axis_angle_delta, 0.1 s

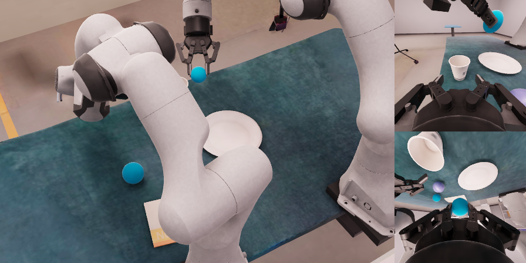R 510 -11 186, -69 38 -62, -52 -86 5, 37. L 609 81 66, -16 -89 -42, -98 17 1, 85. Camera -459 564 1118, 59 -35 -73, -51 -86 0

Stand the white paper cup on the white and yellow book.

right position: 0.0 0.0 0.0; rotation: 0.03 0.56 -0.83 0.1; gripper: 0.0
left position: -0.2 -0.8 -0.4; rotation: -0.06 0.86 0.51 0.1; gripper: 8.5
